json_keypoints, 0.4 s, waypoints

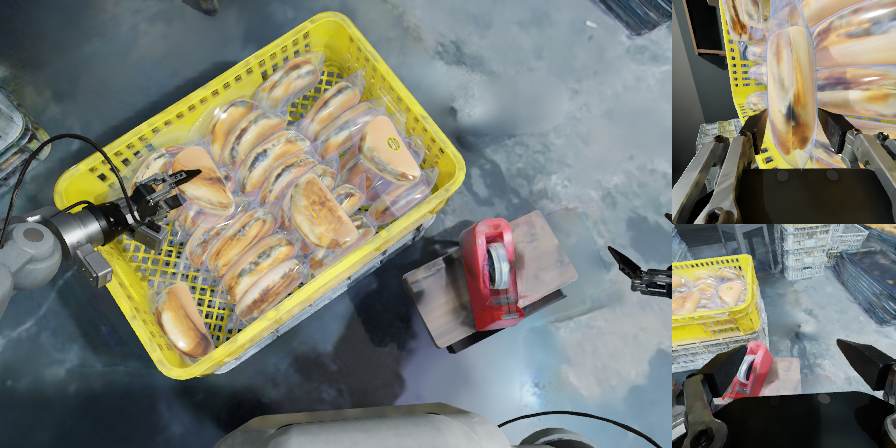R 301 -441 533, 75 32 -58, 41 -91 2, 101. L 474 243 388, 49 -72 -49, -32 37 -87, 57. Camera 142 14 1334, 24 -2 -97, -7 -100 0
{"right": {"points": [210.7, -480.2, 602.4, 275.9, -386.0, 532.0, 325.3, -496.9, 534.1]}, "left": {"points": [415.1, 329.1, 446.3, 461.8, 256.7, 354.3, 486.8, 228.4, 421.7]}}

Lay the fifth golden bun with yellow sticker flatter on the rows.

{"left": {"points": [414.8, 327.2, 446.0, 463.1, 253.1, 357.9, 485.2, 228.0, 418.1]}}
